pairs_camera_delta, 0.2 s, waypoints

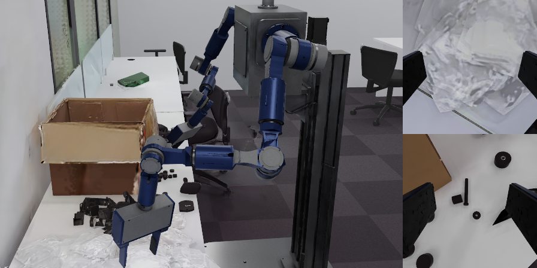R -143 67 2133, -56 61 57, 57 -22 79, 65. L -169 324 1270, -17 83 52, 78 -21 59, 86. Base. Camera 867, 0 -94 -34

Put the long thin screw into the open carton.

R: position x=-12 y=+12 z=+13 grip=-15 | L: position x=+0 y=+0 z=+0 rotation rx=+0.2 ry=-0.1 rz=+0.3 | base forward=+0 left=+0 turn_left=+0.0
